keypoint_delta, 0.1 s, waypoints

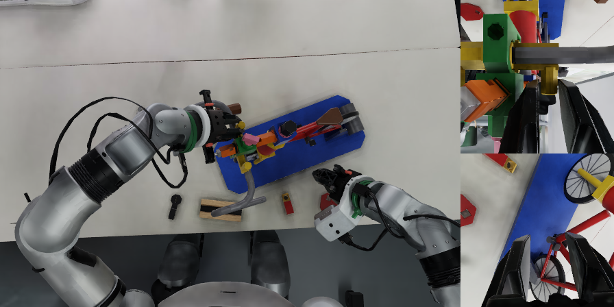R 163 721 58, -40 86 31, -69 -51 52, 27. L 5 645 143, 68 71 18, -27 1 96, 12. Camera 862, -1 99 15, 100 1 0

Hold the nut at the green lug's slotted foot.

R495506498535504515518507510 L500500500503500488497500511
